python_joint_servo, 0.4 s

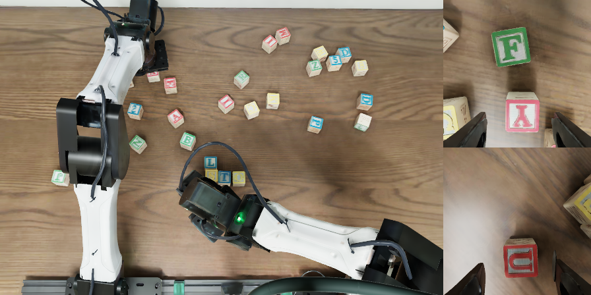R joints 62 93 50 -23 5 14, 178 55 65, 26 30 -92, 74 -67 -1, 48. L joints -6 136 114 -47 -5 -16, 545 204 62, 35 6 -94, 18 -98 1, 48. Camera 24 36 911, 33 -2 -94, 0 -100 2
right.servo_j([1.087, 1.630, 0.874, -0.406, 0.090, 0.246])
right.gripper.move(0.048)
left.servo_j([-0.111, 2.381, 1.990, -0.828, -0.084, -0.276])
left.gripper.move(0.048)

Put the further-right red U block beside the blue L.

right.servo_j([1.086, 1.701, 0.877, -0.379, 0.090, 0.229])
right.gripper.move(0.049)
